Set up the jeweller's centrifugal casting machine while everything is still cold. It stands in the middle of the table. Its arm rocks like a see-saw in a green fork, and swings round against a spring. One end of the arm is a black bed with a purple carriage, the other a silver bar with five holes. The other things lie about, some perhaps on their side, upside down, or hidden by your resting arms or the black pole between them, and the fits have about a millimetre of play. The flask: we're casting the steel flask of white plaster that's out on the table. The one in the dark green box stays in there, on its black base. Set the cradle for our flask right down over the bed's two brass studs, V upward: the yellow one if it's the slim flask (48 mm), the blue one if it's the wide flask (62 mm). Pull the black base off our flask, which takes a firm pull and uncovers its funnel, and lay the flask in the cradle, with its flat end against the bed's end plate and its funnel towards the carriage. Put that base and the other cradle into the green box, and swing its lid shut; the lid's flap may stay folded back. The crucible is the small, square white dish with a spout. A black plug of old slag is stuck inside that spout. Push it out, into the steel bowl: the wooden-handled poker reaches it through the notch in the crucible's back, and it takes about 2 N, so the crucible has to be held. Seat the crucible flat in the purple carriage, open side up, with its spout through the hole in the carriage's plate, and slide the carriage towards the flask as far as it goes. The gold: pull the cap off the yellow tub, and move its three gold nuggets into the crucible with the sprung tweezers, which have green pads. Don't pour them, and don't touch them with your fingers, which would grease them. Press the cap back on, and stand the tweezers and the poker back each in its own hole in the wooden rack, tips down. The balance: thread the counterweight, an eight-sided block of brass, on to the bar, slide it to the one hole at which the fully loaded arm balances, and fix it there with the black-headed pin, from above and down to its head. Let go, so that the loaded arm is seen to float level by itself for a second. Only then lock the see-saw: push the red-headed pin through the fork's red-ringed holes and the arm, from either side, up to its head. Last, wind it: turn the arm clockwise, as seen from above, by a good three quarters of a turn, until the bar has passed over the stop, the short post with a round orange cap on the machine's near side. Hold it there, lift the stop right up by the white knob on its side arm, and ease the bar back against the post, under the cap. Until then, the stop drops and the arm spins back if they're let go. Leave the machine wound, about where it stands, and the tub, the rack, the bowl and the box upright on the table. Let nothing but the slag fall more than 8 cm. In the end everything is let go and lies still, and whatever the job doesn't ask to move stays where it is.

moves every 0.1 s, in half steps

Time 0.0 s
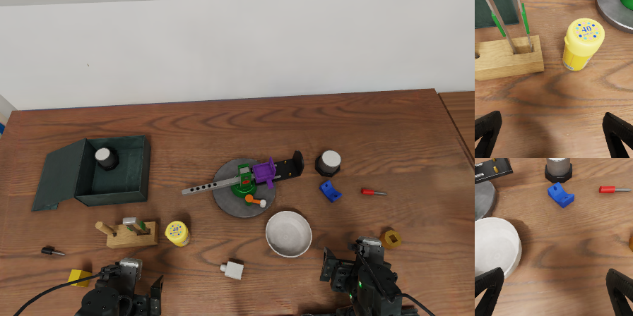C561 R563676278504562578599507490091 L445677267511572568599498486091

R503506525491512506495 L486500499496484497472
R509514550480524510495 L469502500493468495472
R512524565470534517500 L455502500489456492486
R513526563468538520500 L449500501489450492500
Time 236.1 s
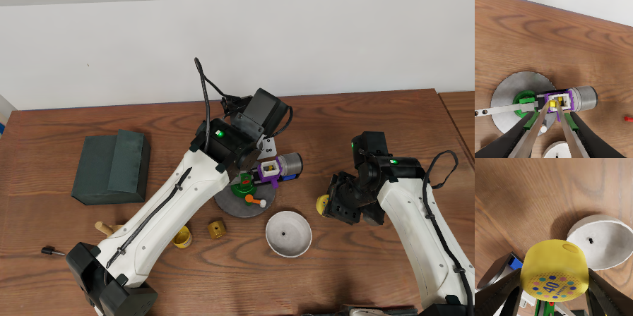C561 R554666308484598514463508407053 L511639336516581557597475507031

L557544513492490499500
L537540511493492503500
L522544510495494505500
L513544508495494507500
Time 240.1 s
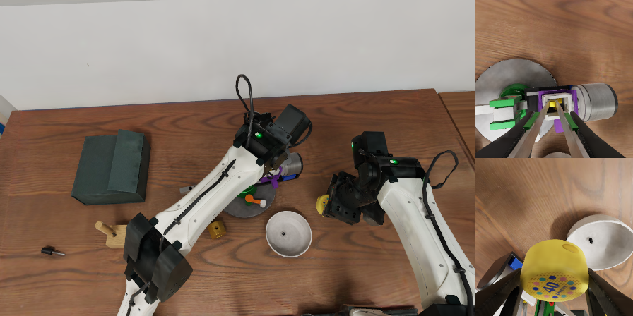C561 R554666308484598514463508407053 L518660339507587548598485513031

L499498506
L501490506502500498509
L501490504
L499490504
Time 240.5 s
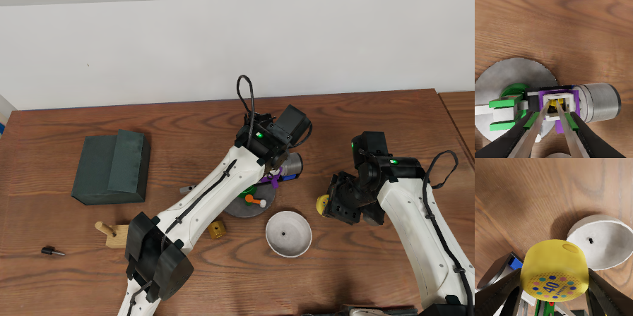C561 R554666308484598514463508407053 L518660339507588548598485514031

L499490504
L501490504
L501490504
L501490504
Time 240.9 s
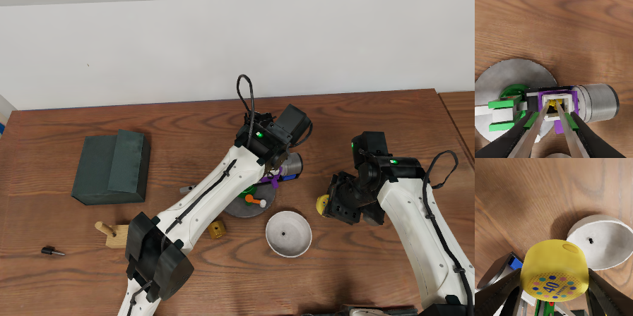C561 R554666308484598514463508407053 L518660339507587548598485513031

L500494502
L498496502
hold
hold
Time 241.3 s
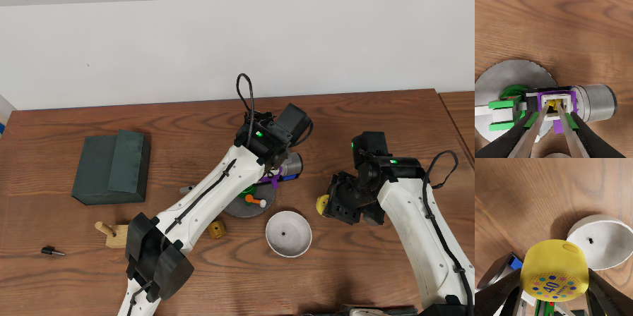C561 R554666308484598514463508407053 L518659339507587548598484513031

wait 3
L498484498503500496500
L496466497505500495500
L495450495508500491500
L493434493510500490500
L476420487512500490500
L457408482514500490500
L432414471511502494500
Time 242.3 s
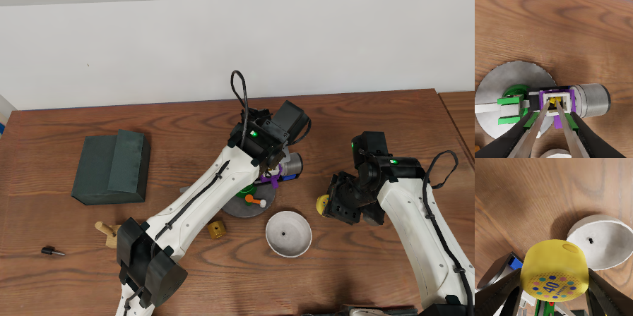C561 R554666308484598514463508407053 L516653338509586551597482513031

L415432466509504498500
L409454463506506503500
L412468459503508505500
L417474456503510505500
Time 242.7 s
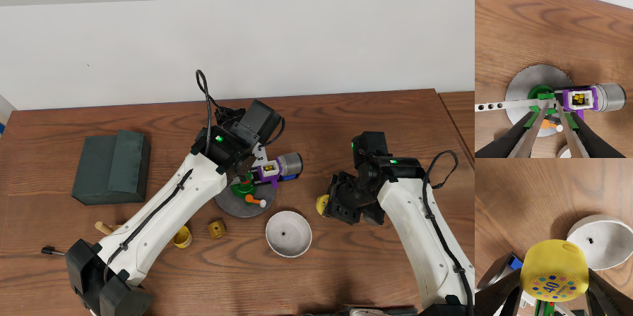C561 R554666308484598514463508407053 L502647333507585553598484512031

L419476454503510505500
L420480450504510503500
L420486448504510501500
L422492449502510500500
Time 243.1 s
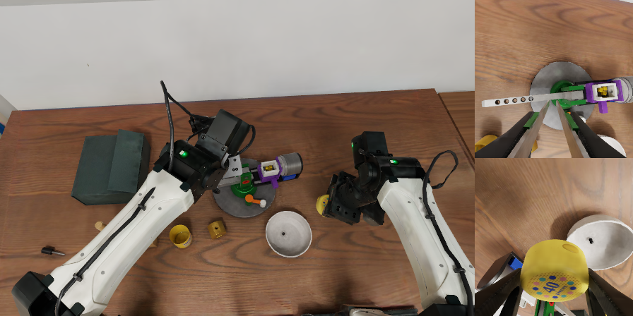C561 R554666308484598514463508407053 L488646327506584553599486510031

L424500447502508500500
L427506446504508501500
L429512442502508500500
L429512442502508498500
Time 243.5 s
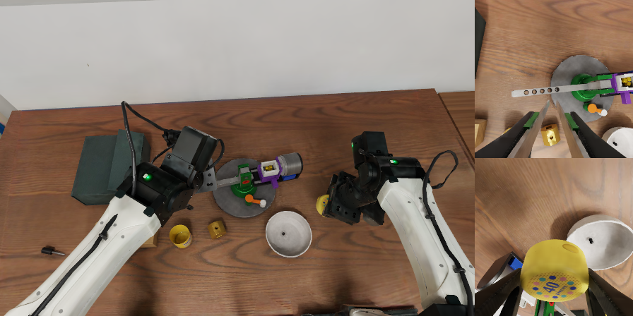C561 R554666308484598514463508407053 L476647319505584554599488509031

L429514442504508499500
L431518442504508499500
L431520442504508501500
L433524445504508501500
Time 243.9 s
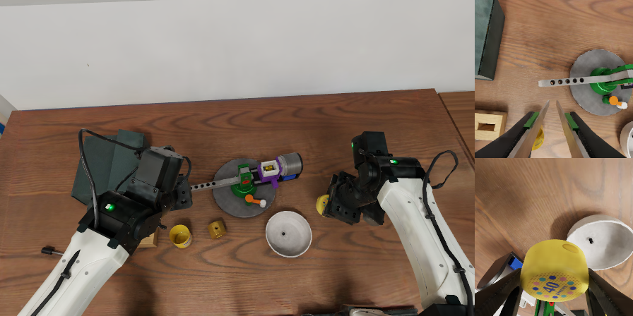C561 R554666308484598514463508407053 L463650311505583556599488510031

L435526445504508503500
L437530445507508505500
L437532445509508506500
L437534445509508508500
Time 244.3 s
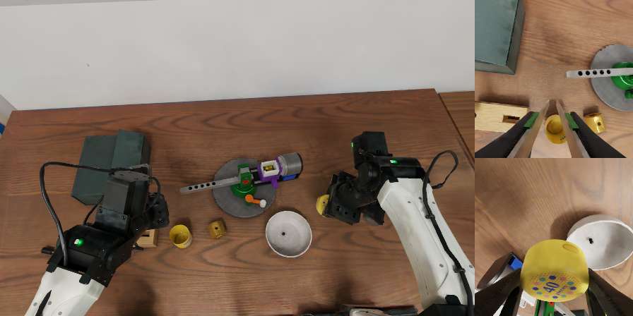C561 R554666308484598514463508407053 L451653303501581559599491510031

L437536447508508510500
L440538450510508510500
L444540453510508512500
L466530465507510507500
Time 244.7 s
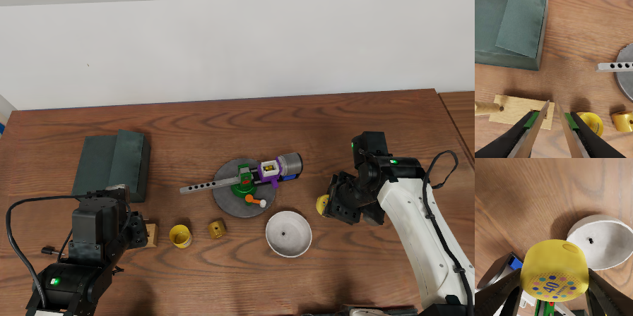C561 R554666308484598514463508407053 L439658296495577564599496512031

L478534476501512506500
L483540483497510504500
L483544483495510503500
L489536484498510502500
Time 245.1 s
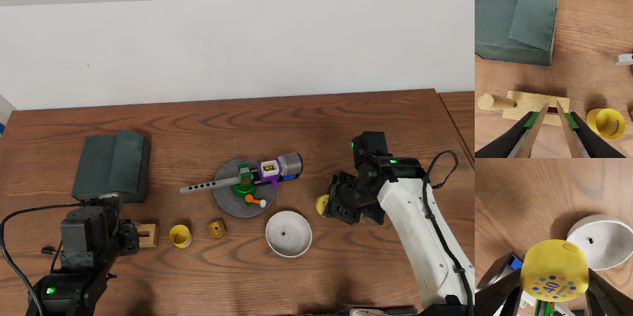C561 R554666308484598514463508407053 L434662294493578562599500512031

L500532492498510500500
L507530497496508499500
L510532500493508497500
L509536498491506496500
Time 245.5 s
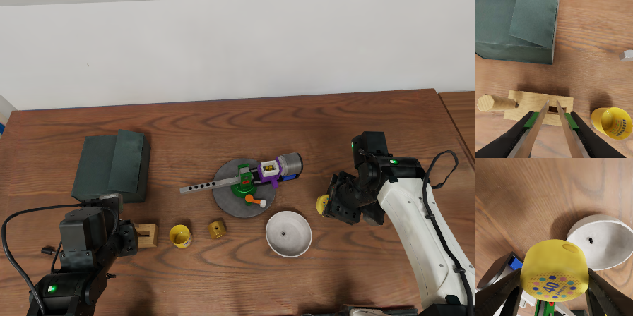C561 R554666308484598514463508407053 L433664294493579561600501510031

L509534498491506496500
L508534500493504497500
L508528500494504497500
L509524496496504497500
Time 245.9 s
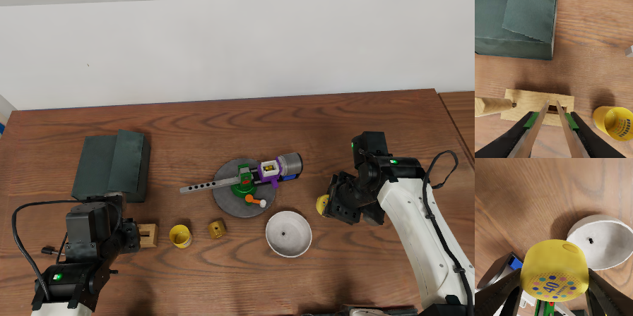C561 R554666308484598514463508407053 L433667295494582557600501510031

L507520493497504495500
L507516493499504496500
L509516494499504496500
L507516493
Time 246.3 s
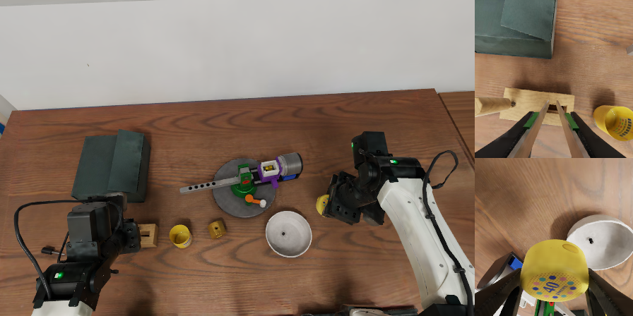C561 R554666308484598514463508407053 L433669295494582557600501509031

L507512493
L505506495
L504498499
hold
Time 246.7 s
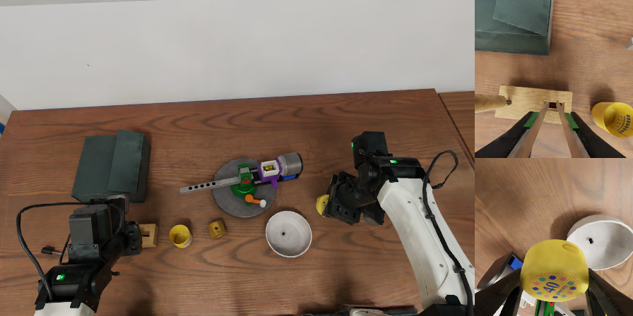C561 R554666308484598514463508407053 L434670294496582556600499508031

hold
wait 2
L500506498498506500500
L500510498496510499500
L500514498492514499500
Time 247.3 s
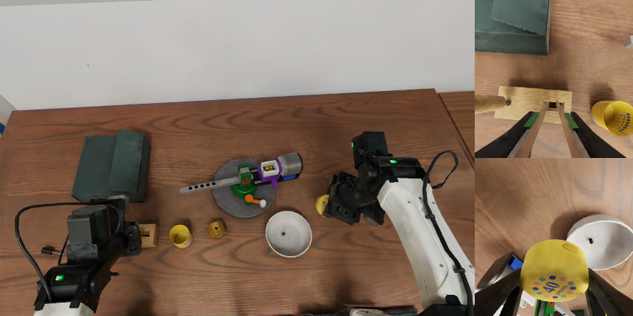C561 R554666308484598514463508407053 L434670294498583556600499506031

L502518498490516500500
L502514498492512500500
L502508498496508499500
L502504498
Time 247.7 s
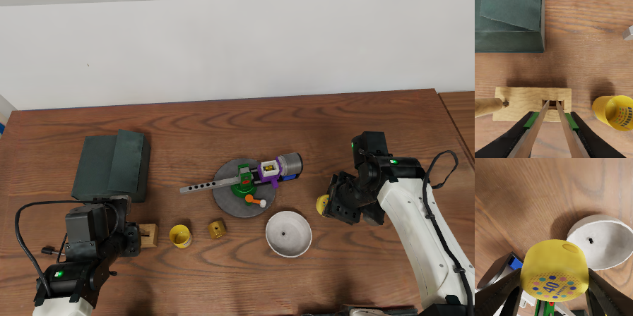C561 R554666308484598514463508407053 L434671294501584554600499500031

L500504498
L500504498
L498504500
L498504500
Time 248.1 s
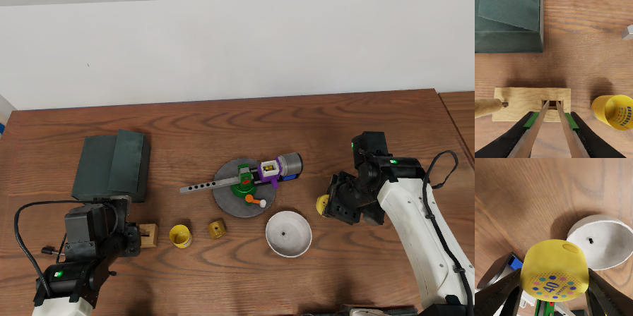C561 R554666308484598514463508407053 L434672294501584554600499500031

L500504500
hold
hold
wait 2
L500506500496500499500
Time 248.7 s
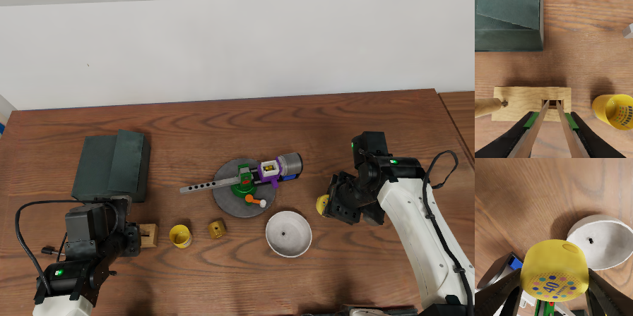C561 R554666308484598514463508407053 L434672294501585553600499500031

L500512502494500499500
L499516504492500499500
L499514504494500501500
L499514506494500501500
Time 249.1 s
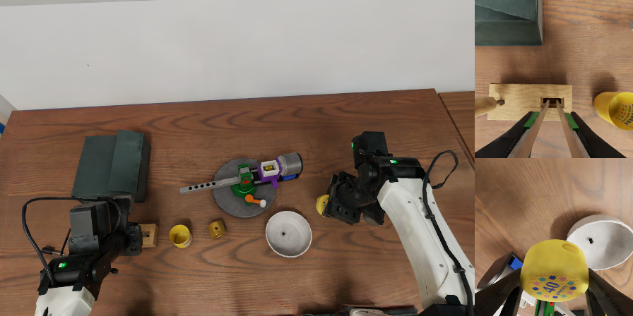C561 R554666308484598514463508407053 L434675294502587549600498500031

L499516508494500501500
L499520508492500500500
L499520508492500500500
L499518508494500501500
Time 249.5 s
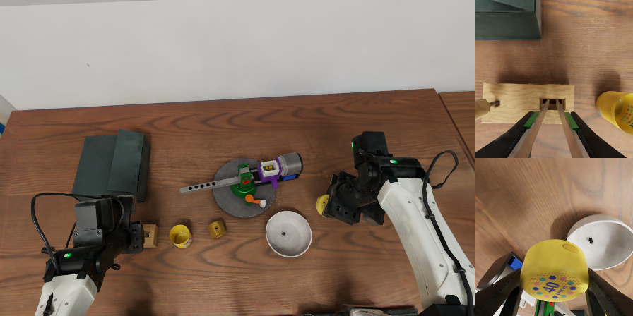C561 R554666308484598514463508407053 L434679295503589545600497500031

L499514508496500501500
L499512508496498499500
L497512507496498501500
L499512508
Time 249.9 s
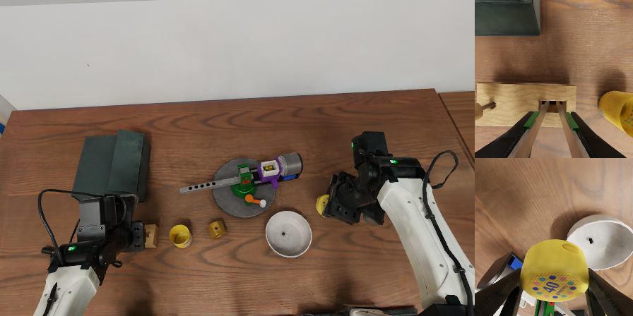C561 R554666308484598514463508407053 L434682295503591541600497500031

L499510508498500502500
L497506506
L497502504
L497502504
L499502504
L499502504
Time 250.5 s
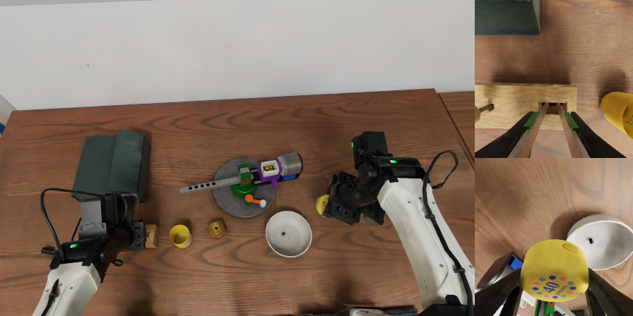C561 R554666308484598514463508407053 L434683296503591541600497500031

L497502504
hold
hold
hold
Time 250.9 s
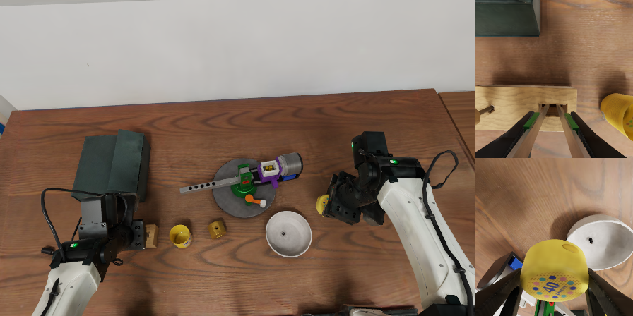C561 R554666308484598514463508407053 L434683296503591541600497500031

hold
hold
L500500500498500500525
L500500500498500500525
L498498500500498500513
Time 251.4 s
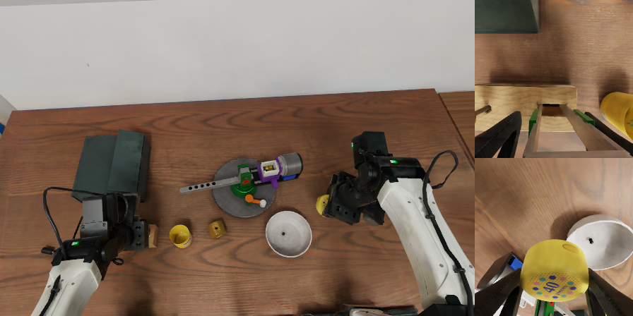C561 R554666308484598514463508407053 L434684296503592540600496500056

L500492502
L500492502
L500492502
L498492502
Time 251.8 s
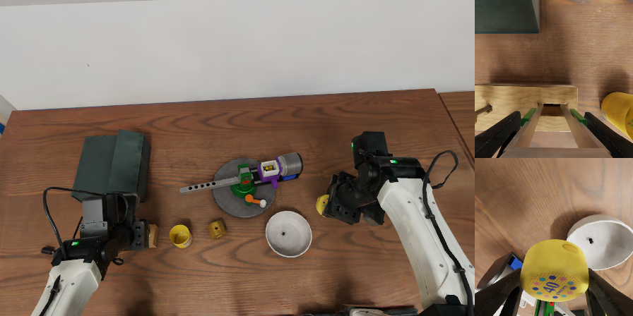C561 R554666308484598514463508407053 L434684296503592540600497500056

L500492502
L500458498
L501424494
L499388504508500501500
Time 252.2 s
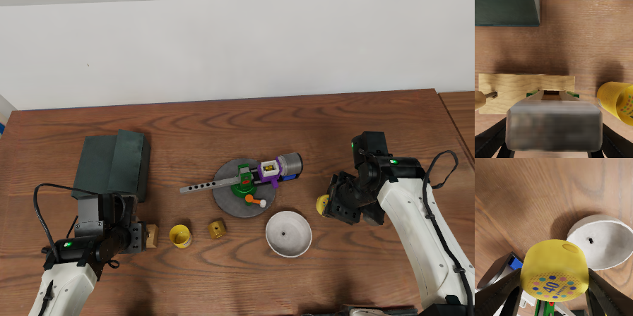C561 R554666308484598514463508407053 L434677293503593537600496500056

L498376512512500500500
L504382509508500500515
L513390508506500501515
L535416521502494500507
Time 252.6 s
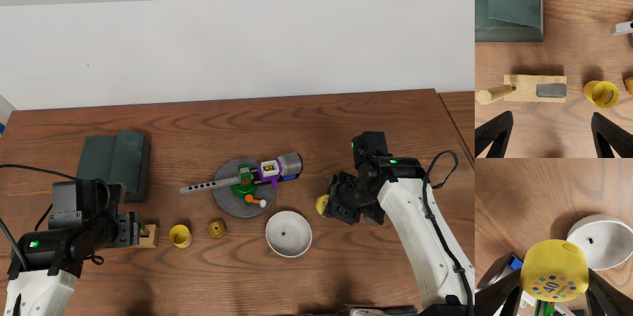C561 R554666308484598514463508407053 L436658293503592539600497500071

L559442533500490500500
L565468535494484497500
L568490527492476499500
L571500523492472499500
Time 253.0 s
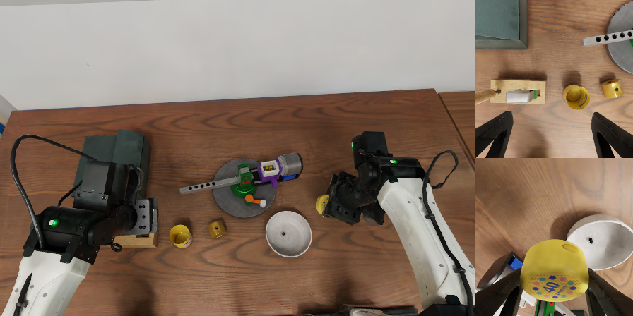C561 R554666308484598514463508407053 L448652297502593537600497502071

L568506519494472499500
L565520514494470499500
L568528507494470499500
L571538503492472499500
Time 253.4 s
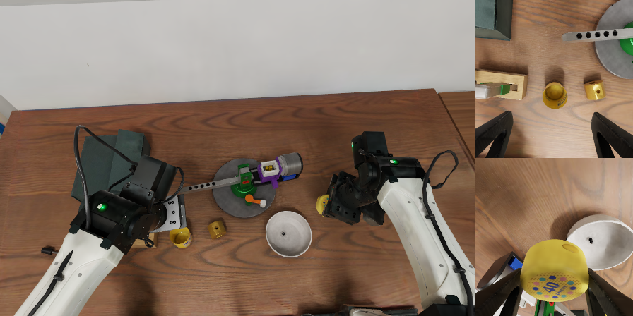C561 R554666308484598514463508407053 L460656298499595532599498511071

L548526505496476499500
L548528505498478500500
L556532504500478500500
L571544503496478499500
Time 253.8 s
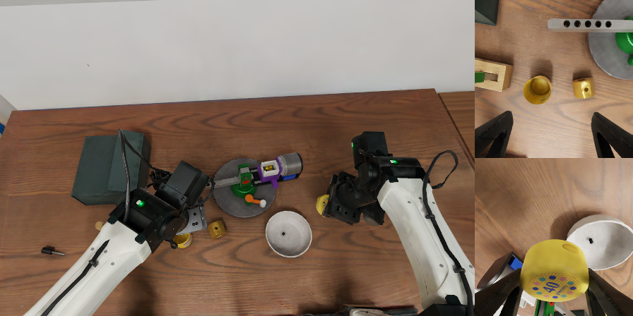C561 R554666308484598514463508407053 L469661297496596528598498519071

L567556500494478499500
L563560500496476499500
L560564495496478499500
L552574492494478501500
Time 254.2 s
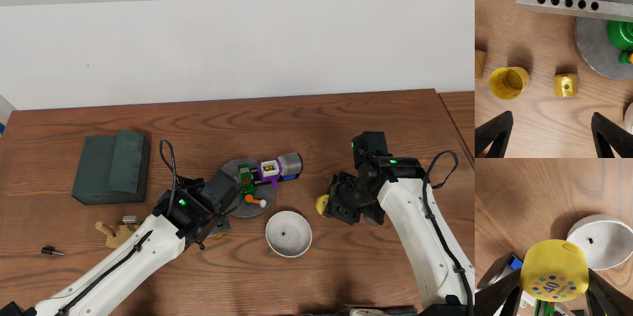C561 R554666308484598514463508407053 L480669297496596526596497527071

L541576489493482503500
L529576485491484504500
L519568483493486507500
L508550487495490507500
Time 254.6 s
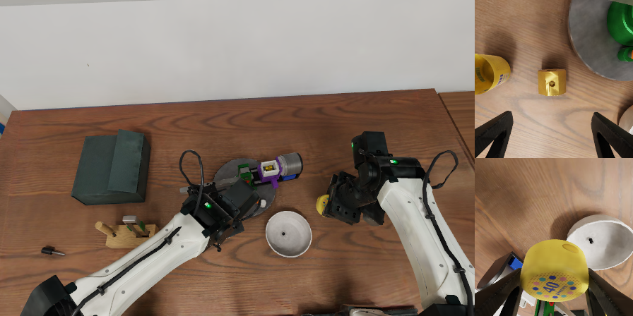C561 R554666308484598514463508407053 L486678296495597524594497534071

L500546492495494507500
L494544497497496506500
L490548498495498507500
L487548495494498509500
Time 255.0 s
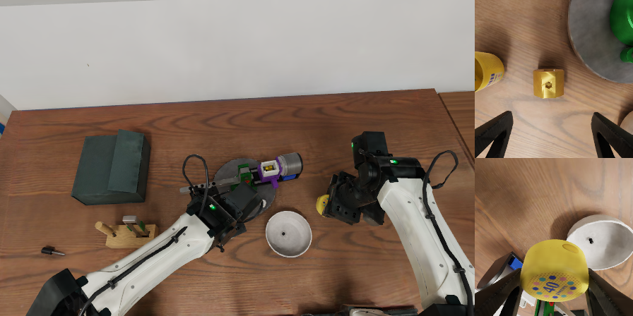C561 R554666308484598514463508407053 L487681296495597524593496536071

L487544495495498507500
L487544495495498507500
L486542497495498507500
L486542497495498507500
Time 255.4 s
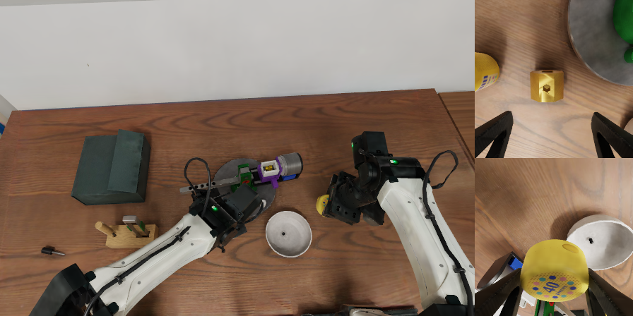C561 R554666308484598514463508407053 L488684297495597524593496536071

L485536495495498507500
L485532495494498509500
L485528495495498507500
L487526495495498507500
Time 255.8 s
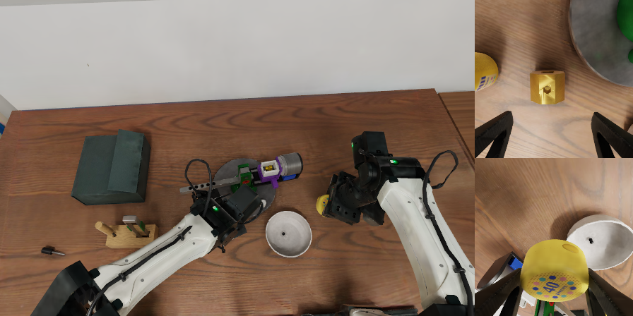C561 R554666308484598514463508407053 L488685297495597524593496536071

L487524495495498507500
L487524495495498507500
L487520495497498506500
L490512498
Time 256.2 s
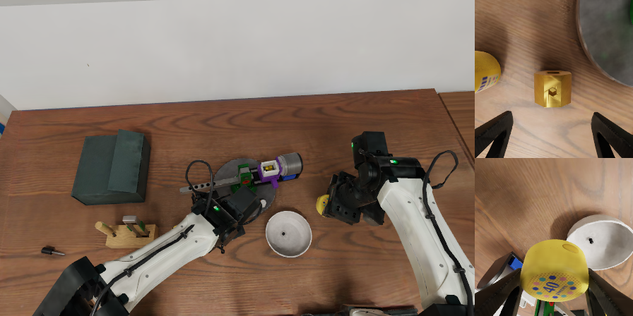C561 R554666308484598514463508407053 L486688296492597522593499536071

L496504501
hold
hold
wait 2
L499522506
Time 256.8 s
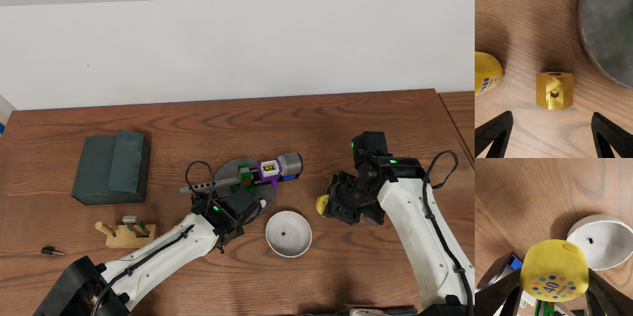C561 R554666308484598514463508407053 L486688297492597523593499537071

L498538510
L495540505
L494534501495500503494
L497528504498502502494
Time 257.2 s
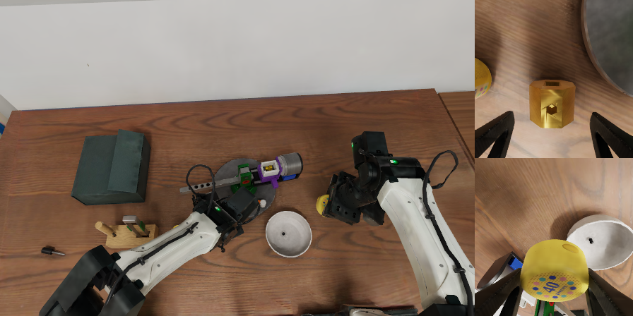C561 R554666308484598514463508407053 L486694298492597523592499538067

L497526506
L496524501
L498520502
L498518500
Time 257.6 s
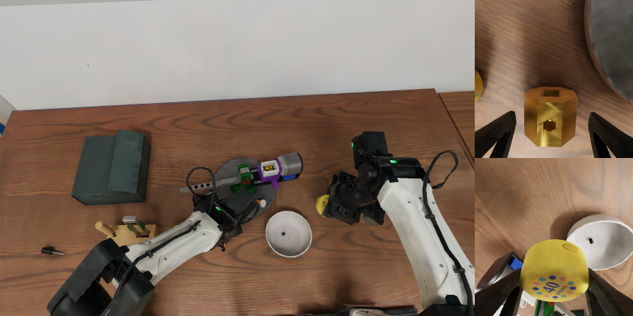C561 R554666308484598514463508407053 L485698299492597522592499539065

L498518500
L496518499
L498516502
L498510500
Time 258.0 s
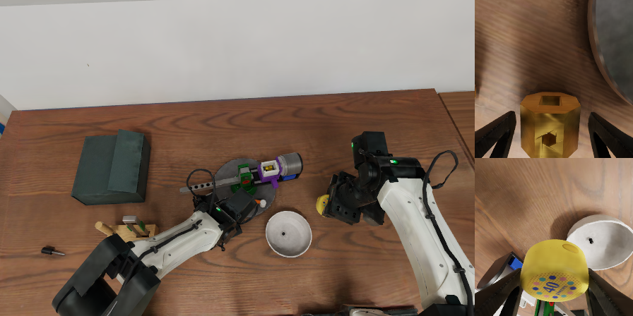C561 R554666308484598514463508407053 L485701300491597522592499539065

L498504498
hold
hold
L500502498500502500468
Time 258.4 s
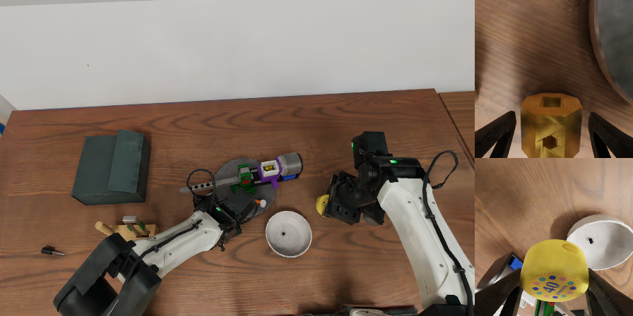C561 R554666308484598514463508407053 L485701300491597522592500538057

L500500498500502500468
L500500498500502500484
L500500498500502500489
L500500498500502500489
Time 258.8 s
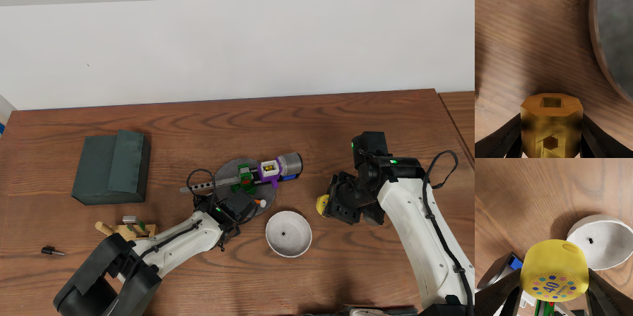C561 R554666308484598514463508407053 L485701300491597522593500538044

L500500498500500500489
L500468498500502498490
L500436498500506498490
L503414505503520494490
L518394526513530484490
